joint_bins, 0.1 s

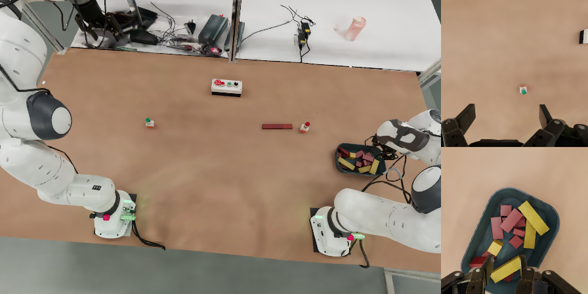R joints -22 -17 -10 -159 -4 142 38, 327 -719 152, 1 -1 -100, -91 -42 -1, 42. L joints -1 6 -1 -80 -3 86 1, 584 515 483, 0 -8 -100, -3 -100 8, 88. Camera -141 14 1178, 39 1 -92, 8 -100 2

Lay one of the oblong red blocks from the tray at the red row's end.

126 136 128 131 130 132 147 121 128 128 128 128 128 128 128 255
